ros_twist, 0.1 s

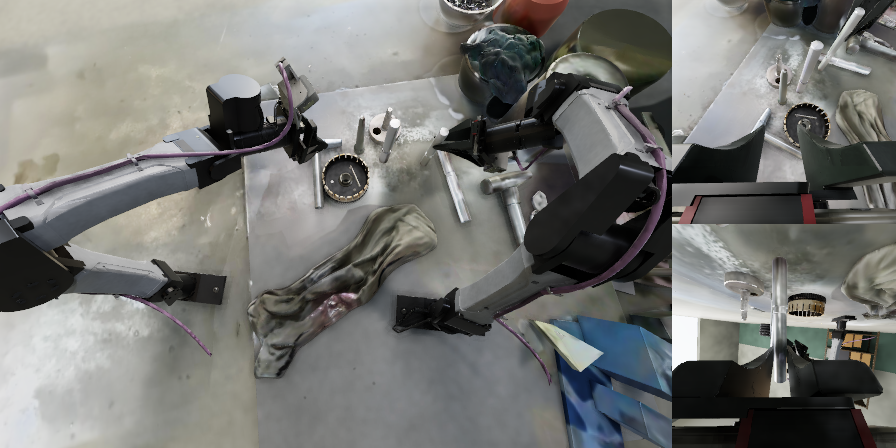R 388 -281 146, 12 71 -70, -99 8 -9, 20. L 371 -1 168, 54 -73 -42, -79 -61 3, 51. Camera 72 -93 654, 20 6 -98, 10 -99 -4

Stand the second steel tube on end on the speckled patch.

right_twist: {linear: {x: 0.030, y: 0.052, z: -0.058}, angular: {x: 0.06, y: 0.25, z: -0.08}}
right_gripper: {position: 0.000}
left_twist: {linear: {x: 0.000, y: 0.000, z: 0.000}, angular: {x: 0.00, y: 0.00, z: 0.00}}
left_gripper: {position: 0.050}
